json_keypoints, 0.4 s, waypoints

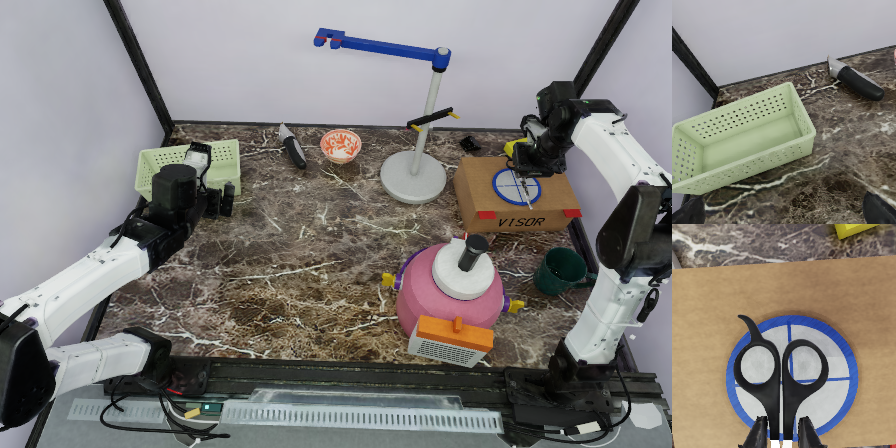R 442 -377 154, 30 -1 -95, -2 -100 1, 18. L 349 331 202, 90 4 -43, -5 -98 -21, 91. Camera -198 36 863, 56 2 -83, 4 -100 0
{"right": {"points": [406.2, -375.9, 268.7, 442.8, -358.2, 154.2, 442.2, -396.0, 154.5]}, "left": {"points": [240.9, 325.6, 254.3, 346.0, 276.6, 190.6, 351.9, 385.2, 213.8]}}

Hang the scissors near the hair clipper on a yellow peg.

{"right": {"points": [404.7, -377.4, 281.4, 444.1, -368.0, 168.0, 443.7, -388.0, 168.0]}, "left": {"points": [241.0, 325.6, 254.4, 346.0, 276.6, 190.7, 351.9, 385.2, 213.9]}}
